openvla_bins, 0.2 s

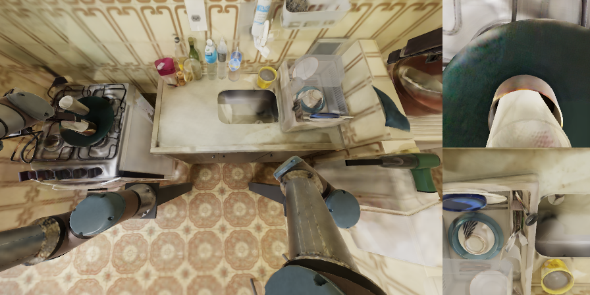R 440 -211 292, -1 -24 97, -100 1 0, 88. L -710 -129 583, -2 -3 100, -100 2 -2, 87. Camera 857, 1 -24 -97

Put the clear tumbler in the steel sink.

128 128 128 128 128 128 255 128 129 132 128 128 128 254
